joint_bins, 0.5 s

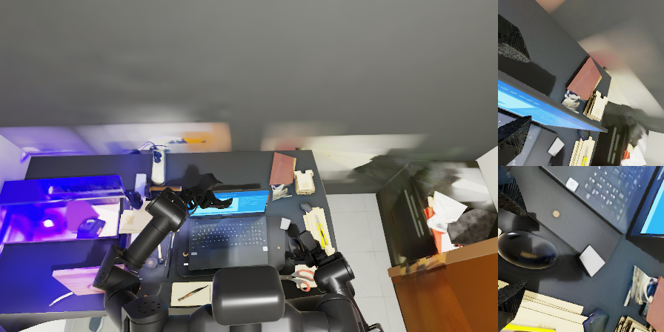R joints 23 -28 7 -123 -3 60 21, 304 -240 71, 40 24 -88, 51 -86 0, 86. L joints -33 40 -37 -109 29 55 -28, 516 69 259, 39 -62 -69, -85 -53 -1, 74. Camera 57 -10 1467, 43 -1 -90, -3 -100 0

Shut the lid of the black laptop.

128 128 128 128 128 128 128 233 130 125 128 131 123 126 126 202
